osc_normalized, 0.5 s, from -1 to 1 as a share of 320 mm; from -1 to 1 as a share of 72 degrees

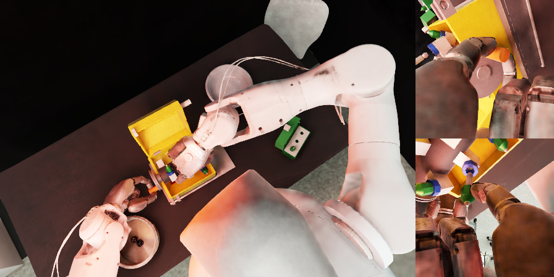R 333 1 194, 8 11 -99, -22 -97 -13, 14, tips -48 -82 194, -46 -103 195, -28 -77 96, -8 -81 89, 10 -88 81. L 371 125 92, -30 -57 -76, 93 0 -37, 15, tips -49 81 192, -48 104 192, -29 79 95, -10 81 92, 9 87 81. Camera 188 45 1038, 22 -17 -96, -61 -79 0

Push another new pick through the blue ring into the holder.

[0.000, 0.004, -0.045, -0.007, 0.000, 0.007, 1.00, 0.000, 0.000, 0.000, 0.000, 0.000, 0.000, 0.000, 0.000, 0.000, 0.000, 0.000, 0.000, 0.000, 0.000, 0.000, 0.000, 0.000, 0.000, 0.000, 0.000, 0.000, 1.00, 0.000, 0.000, 0.000, 0.000, 0.000, 0.000, 0.000, 0.000, 0.000, 0.000, 0.000, 0.000, 0.000, 0.000, 0.000]
